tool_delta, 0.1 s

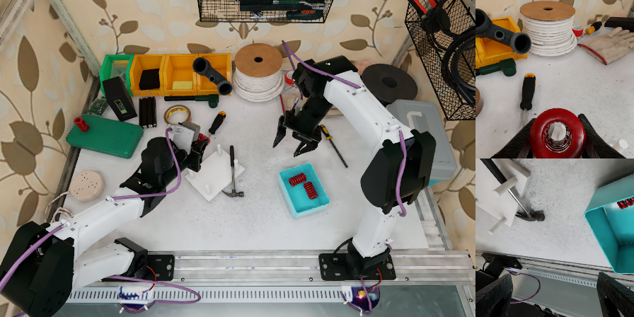R 107 655 392, -42 87 -25, 90 36 -26, 61. L -130 676 438, 47 34 81, 87 -4 -49, 30. Camera 840, -3 87 49, 100 4 0

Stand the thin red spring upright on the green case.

R500537496482522541499 L491418478527487485490
